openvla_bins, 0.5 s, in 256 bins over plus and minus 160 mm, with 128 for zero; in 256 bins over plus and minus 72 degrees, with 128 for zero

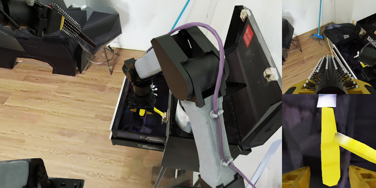R 4 67 751, 1 58 81, 98 14 -11, 43. L -216 -195 466, 45 -25 86, 82 50 -28, 13. Camera 571, 0 -62 -78

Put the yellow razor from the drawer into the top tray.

128 128 129 128 128 129 71 128 128 128 128 128 128 0
